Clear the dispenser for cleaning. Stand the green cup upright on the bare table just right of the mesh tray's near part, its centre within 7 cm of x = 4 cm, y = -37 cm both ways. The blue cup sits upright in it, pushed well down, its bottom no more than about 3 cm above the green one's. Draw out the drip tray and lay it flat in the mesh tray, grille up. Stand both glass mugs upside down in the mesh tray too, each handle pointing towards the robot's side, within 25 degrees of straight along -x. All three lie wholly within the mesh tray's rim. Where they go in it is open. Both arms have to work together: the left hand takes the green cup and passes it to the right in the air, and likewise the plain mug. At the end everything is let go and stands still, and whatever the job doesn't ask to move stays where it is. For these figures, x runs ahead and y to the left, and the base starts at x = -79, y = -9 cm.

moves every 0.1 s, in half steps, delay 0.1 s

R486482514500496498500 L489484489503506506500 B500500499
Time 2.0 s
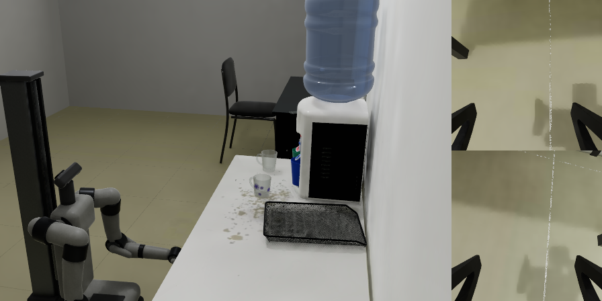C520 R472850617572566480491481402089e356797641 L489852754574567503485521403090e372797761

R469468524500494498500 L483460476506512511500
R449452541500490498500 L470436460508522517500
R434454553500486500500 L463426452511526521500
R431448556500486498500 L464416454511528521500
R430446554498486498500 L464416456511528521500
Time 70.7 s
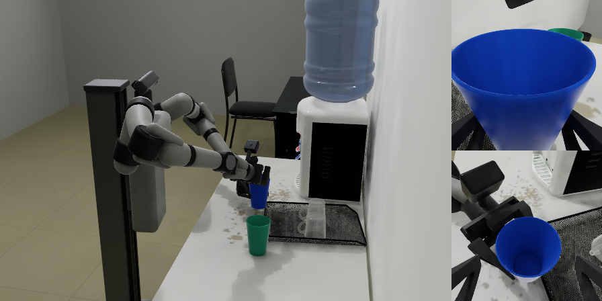C520 R527670654537552577591498458089e446608566 L530690656533515407406498467066e466642761

R511518529
R512514521
R511510509498502500495
R503504506498500500495
R502498498498500498490
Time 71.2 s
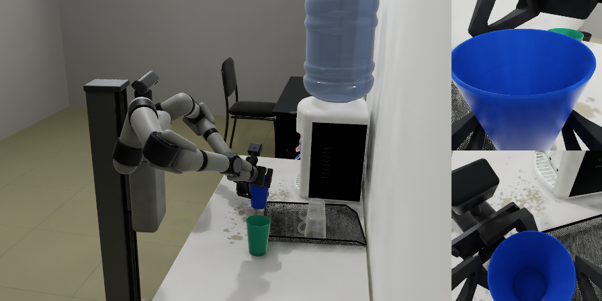C520 R529675660536552577591499459086e454613568 L530690656533515407406498467066e466642761

R504498496498502498490
R502498498500500500490
R500500498500500500490
R500498500500500500495
R500498500500500500495
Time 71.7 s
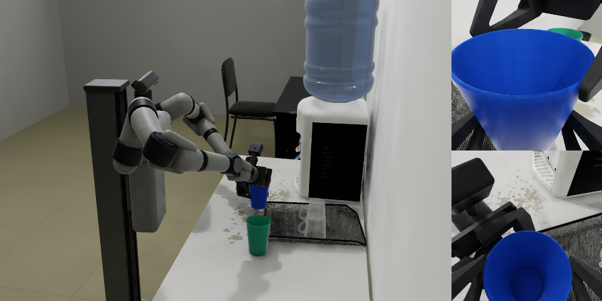C520 R530675660537552577591498458076e454613568 L529690656532515407406498467066e466642761

R500498500500500500495
R500498500500500500505
L500498500500502500525
L500498500500502500525
L500498500500500500516
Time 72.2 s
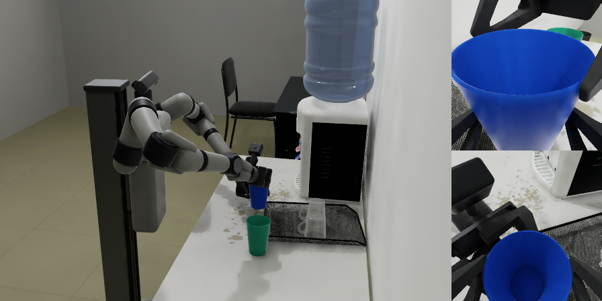C520 R530675660537552577591499458076e454613568 L530690656533515407406499467081e466642761

hold
hold
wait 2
L491494527
L482490554
R500486486500502500500 L481492575504500500500
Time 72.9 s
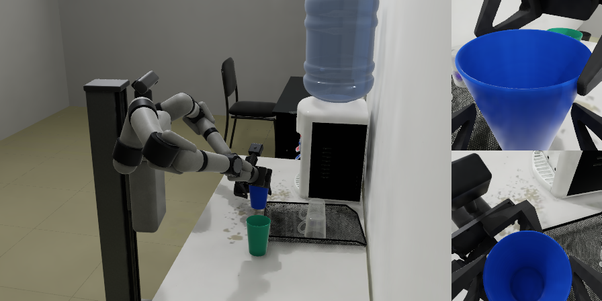C520 R530675660537552577591499458076e454613568 L529689659532514407406499467090e465640762

R498476470500504500500 L483494575506500497500
R497468460500506500500 L485492574508498497500
R499474476 L487496548
R498468468502506500500 L498498538510498497495
R495458454502508500500 L511496539515498490495
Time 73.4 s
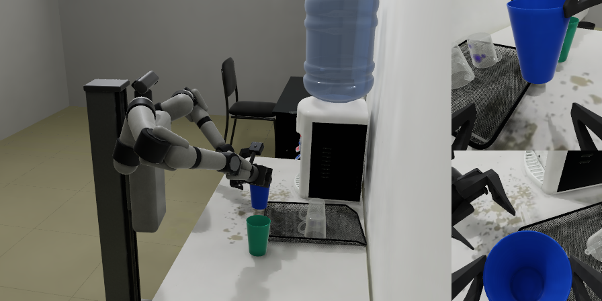C520 R530671653540553575589499454076e448609566 L526689676534519408406503466089e458627766

R497450438500512498500 L516498552521496488492
R501462456500508498500 L510500537515498492495
R497464458502506500500 L516500536517496490490
R494460450502508502500 L519504544521496488492
R499452436500512500500 L524504554523494487500
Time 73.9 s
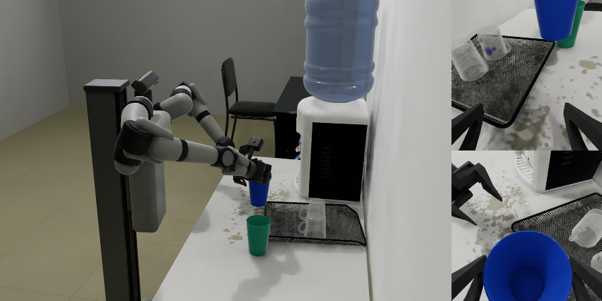C520 R529663641544553573586499448076e437603565 L528688684537527411407515466073e456622766

R501462456500508498500 L517504540517494492500
R497478456502510500500 L516502538517496492495
R493486442502514502500 L519504544521496490495
R494486426502518500500 L524504554525494487494
R496486450502512500500 L516502538517494492500
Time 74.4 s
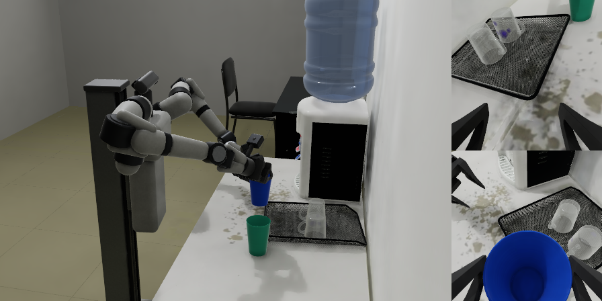C520 R529656627552552567579499439076e426599565 L533689694542538418410528467065e454617766

R494496450502512500500 L516500538515496492491
R495500440502514500500 L519502546521496488492
R493504424502520502500 L525504558524494485500
R498502446502514500500 L517502540515494492500
R495500458504512500500 L522502548521494490495
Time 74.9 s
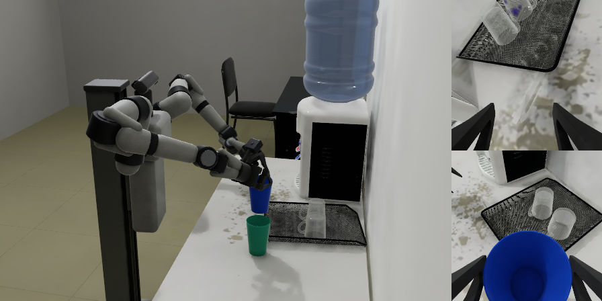C520 R528656612561552561571499430076e418597567 L537690703548546425414541469054e452613766

R495500454504512500500 L527504563530494484495
R496504462502510502500 L524500554523494487495
R498502482 L524502552523494487490
L531506559530494482490
L542508570534490480490
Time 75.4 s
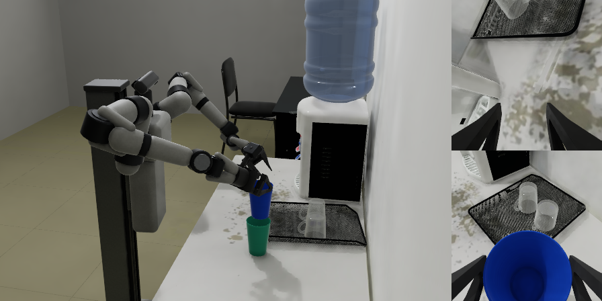C520 R527656604565551556566498425076e414596567 L542692714556554438420555476040e452612766

L544510565534490480492
L547514555534492482490
L550516547534494482491
L549516543532494480490
L545516539530494482491
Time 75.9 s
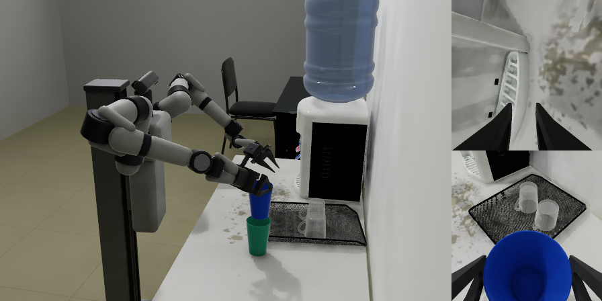C520 R527656604565551556566499425076e414597567 L554694730570559460433574492021e454613766

L527514525519496490495
L524508519515498490493
L525508525517496490495
L523508524515496490500
L518506514511498493500
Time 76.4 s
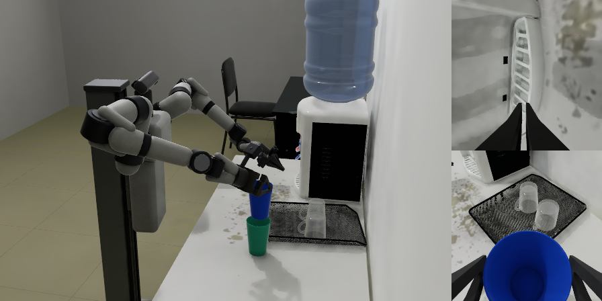C520 R527656604565551556566499425076e414597567 L562697736577558473441580503004e457618766

L516504514509498495500
L514504515509498495496
L512504513509498495500
L511506511507498495500
L512502513507498495500
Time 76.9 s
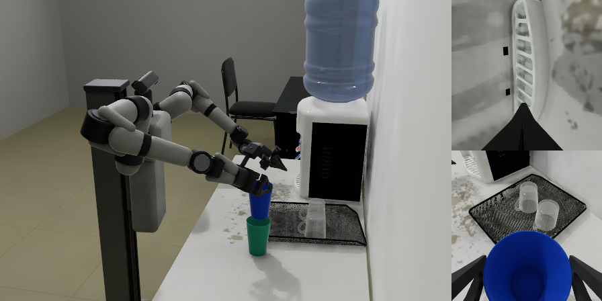C520 R527656604565551556566499425076e414597567 L565699739580557479444582509000e458621766

L509502511506498495500
L505500507504498498505
L502500504
hold
hold
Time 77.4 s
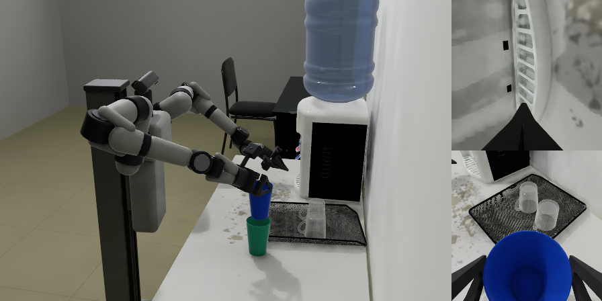C520 R527656604565551556566499425076e414597567 L566699740581556482445583511000e459623766

hold
R500518500 L524514497
R500540500 L547530493
R500554500 L559538485498498500500
R501552494 L560536479
R502536496 L548526482
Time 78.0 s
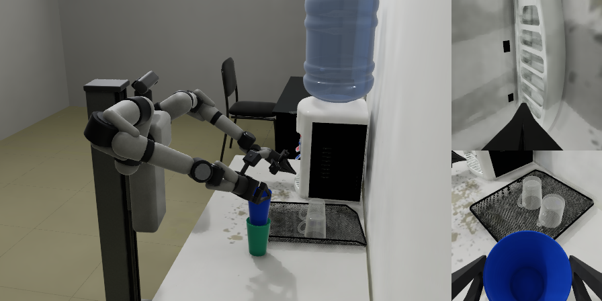C520 R527664605564550558566501425076e417598566 L576704740582555483446584511000e464631764

R502542498 L545512485
R502550498 L547508485
R500558496 L531502488
R500556500 L507502489
R502536500 L492508499
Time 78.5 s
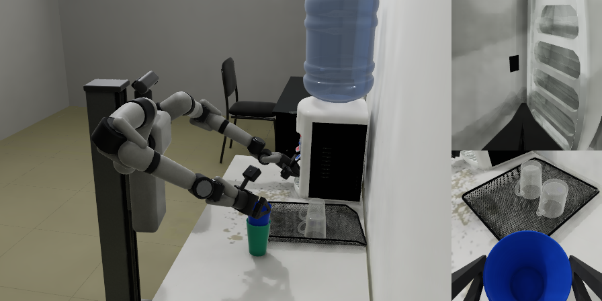C520 R527676604565550558566501425076e423602564 L586707737582555483446584510000e471641760

R500524500 L484516504
R502514498 L480520502
R504514496 L476524503
R502516500 L472518505
R500516500 L464516504
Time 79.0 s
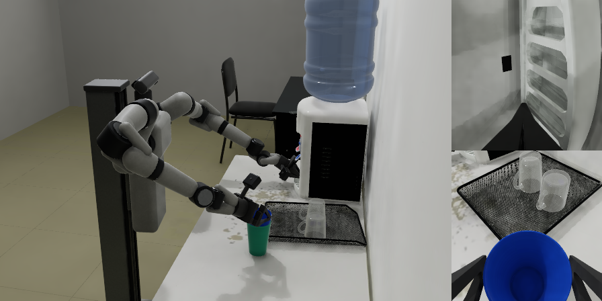C520 R527681604565550558566501425076e426605563 L585708738583553483448585510000e470641761

R500510498 L460516507
R502504498 L460516507
R502500498498498498514 L461516509
R502498498498498498513 L461516509501498506500
R502500498498500498508 L461516511501498506500
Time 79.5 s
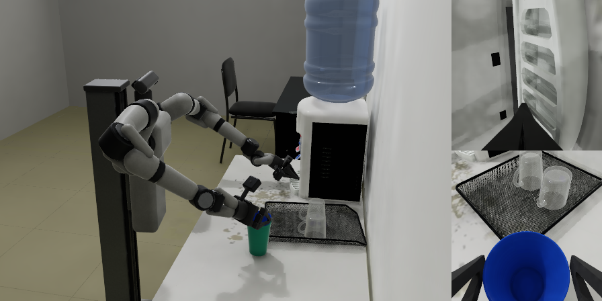C520 R527683605565550558566501425084e427606563 L578708738583553482448585511000e467637763

L461516509
L477498507
L490480503
R486482487 L526482495
R473468475 L557490489
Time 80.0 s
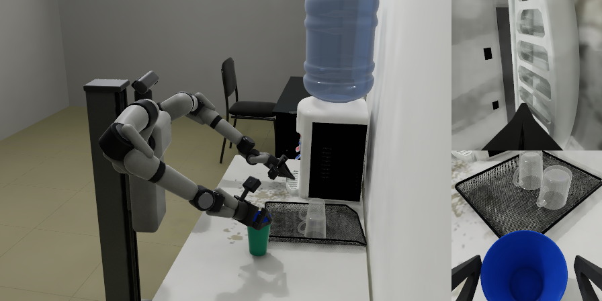C520 R527683604565550558566501425088e426605563 L574708739581556483445583510000e465634764

R461456462 L561496487
R460446464 L544500481e519538486
R464450468 L532500484e513530490
R466448470 L515504494
R465442472 L498512498
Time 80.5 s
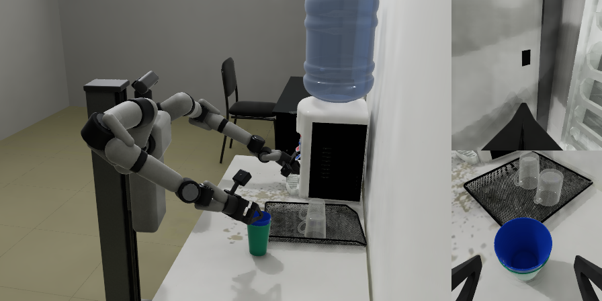C520 R518674596565550557566500425088e414599567 L587705738583554484447584510000e469641761

R469448473 L496506500
R477454478 L492514501500500504500
R480458484 L486524502501500508500
R489470495 L478526504504500518500
R498482496 L472522505505500524500
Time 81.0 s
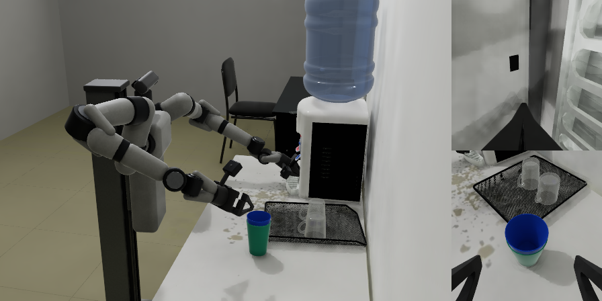C520 R511664591564551557566500425088e403595572 L585709738580558484443582510000e470641761

R500492502 L466508506506500532500
R500494504 L461498510508500537500
R500492504 L459496511508500537500
R500494504 L459496511508500537500
R500494504 L461496509508500537500
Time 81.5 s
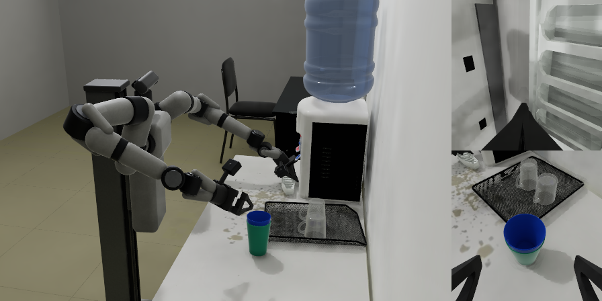C520 R511664590565551557566500425088e402595572 L576712739559579488422561515000e469634762

R500494502 L461498509508500537500
R500496502 L460496507508500535500
L460496507506500536500
L468496506505498530500
L479496506504498522500
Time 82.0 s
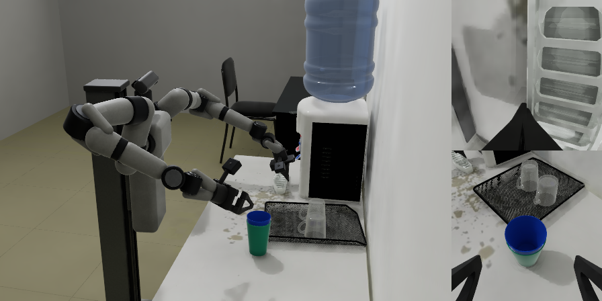C520 R511663590565551557566500425088e402595572 L567712741531595494407532518000e469629762

L484480500502500514514
L488464501501500508509
L492468501
L482478504501500510540
L472488503502500518540
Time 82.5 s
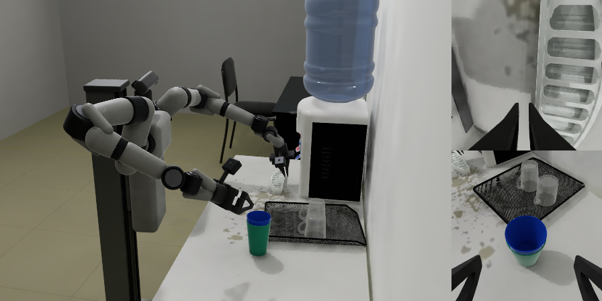C520 R511663590565551557566500425088e402595572 L564706741523597496404523518016e469626761

L472490503502500518534
L478488504502500514514
L484490504501500510505
L482492504501500510526
L480494504501500510526
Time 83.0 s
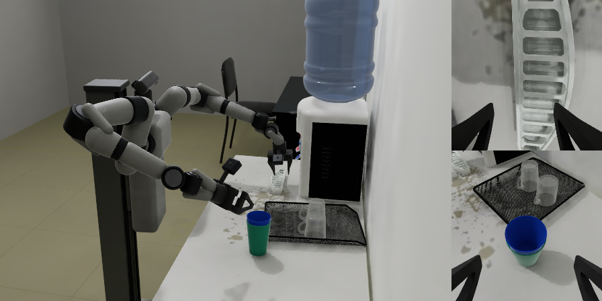C520 R511663590565551557566500425088e402595572 L559705742511599498402511518063e469624761

L482492504503500510513
L484492504503500510500
L490494503
L496496500
L496498500
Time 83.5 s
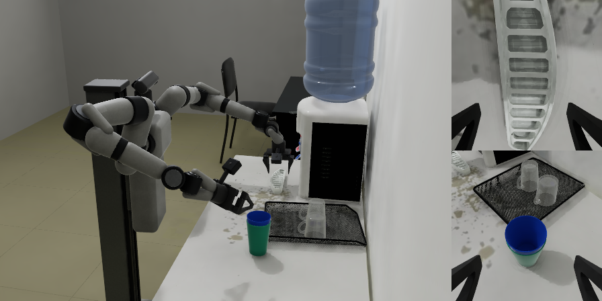C520 R511663590565551557566500425088e402595572 L556704743505600499402505519082e469624761

L496498500
L496498500
L496498500
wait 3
L498514498
L496530496
L496540496
L496548496
L500540498
L502528500
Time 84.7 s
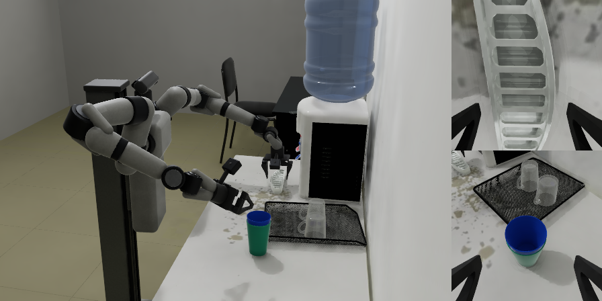C520 R511663590565551557566500425088e402595572 L555711742503600499402504519082e470626761

L504512502500500498495
L504504502500500498495
L504502504500500498490
L506500501500500498490
L504500502500500498490
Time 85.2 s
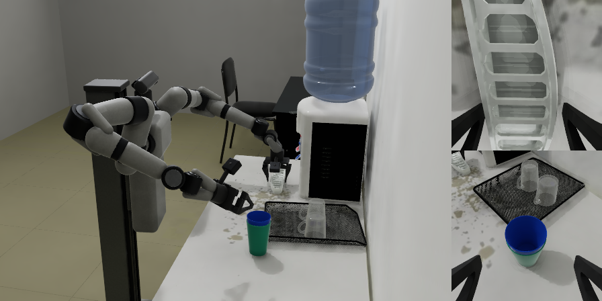C520 R511663590565551557566500425088e402595572 L555713742503600499402503519070e470628761

L502500500500500498490
L502498500500500498490
L500498500500500500490
L500498500500500500490
L500498500500500500490
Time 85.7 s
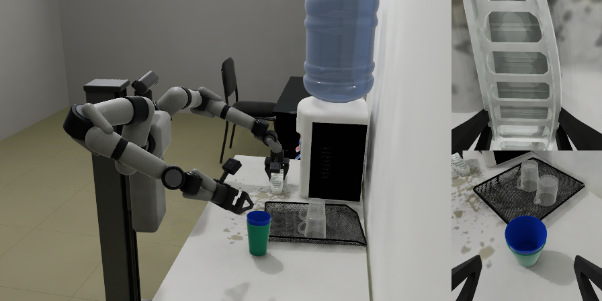C520 R511663590565551557566500425088e402595572 L555714742504600499402504519053e470628761

L500498500500500500495
L500498500500500500495
L489474495500500500495
L481448488500500500505
L475428461
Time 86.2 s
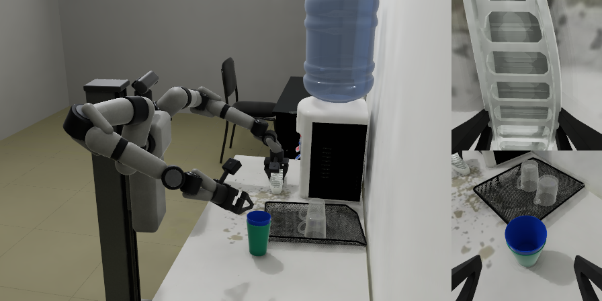C520 R511663590565551557566500425088e402595572 L553713741504600499402504519053e470627761

L477418442
L485444425500498498500
L490478427
L492496426500498502500
L492498445
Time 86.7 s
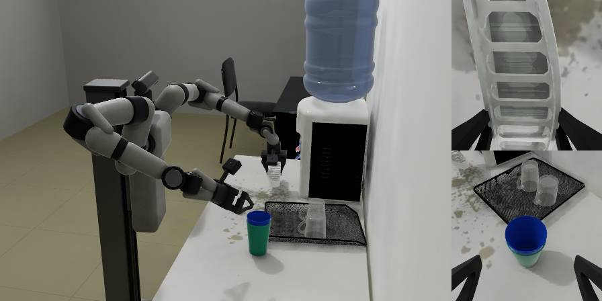C520 R511663591565551557566500425088e402595572 L550701727505600500401505516053e468620761

L498492444498500500500
L499490440
L497490420
L493494438
L498492444500500500500
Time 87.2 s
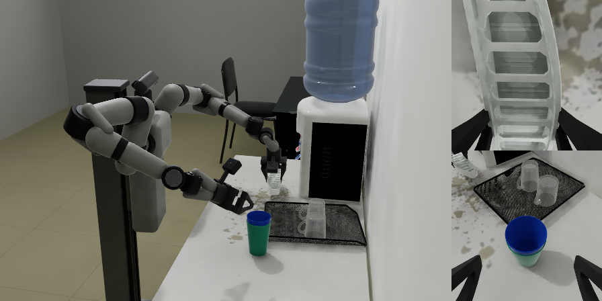C520 R511663591565551557566500425088e402595572 L548702711504600499401504516053e474624758

L499492440500496500500
L497492418
L495494440498502502500
L498492444
L501492436500498500500
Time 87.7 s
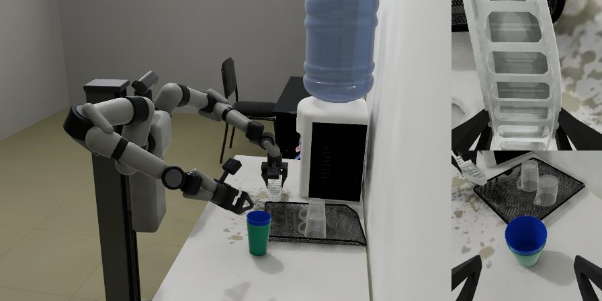C520 R511663591565551557566500425088e402595572 L548702698504600499401504514053e480629752

L499492422500498500500
L500492448
L502492449
L503494441500496500500
L499496424
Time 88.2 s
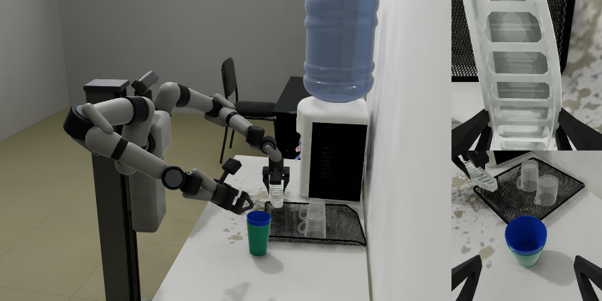C520 R511663591565551557566500425088e402595572 L548701684504600499401504512053e487632744

L498494444
L502492449500498500500
L506494443
L501494423
L498492444
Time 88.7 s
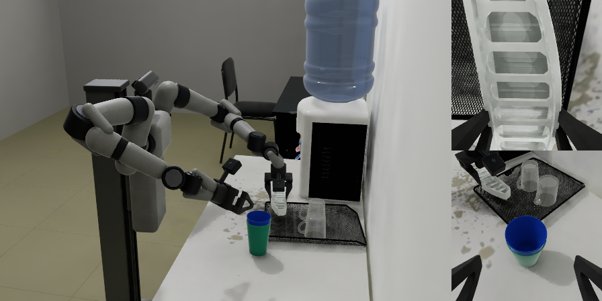C520 R511663591565551557566500425088e402595572 L548702668504600499401504510053e493634734

L501494454500498500500
L503498455
L500498448
L499494452e513488456
L502496468e510486465
